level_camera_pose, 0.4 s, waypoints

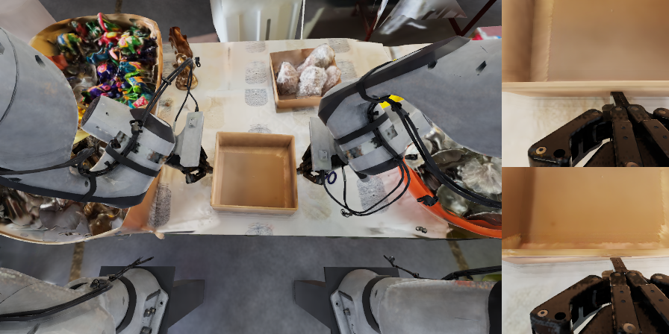R 146 651 268, -52 85 1, 2 0 100, 0. L -117 650 271, 52 85 1, 0 1 -100, 1. Camera 701, 0 92 40, 100 -1 0
R537663317448585501502500600000 L471663318552585501500501400001

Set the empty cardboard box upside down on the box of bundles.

R538638324441580510501489599000 L474638325560580509499512401000
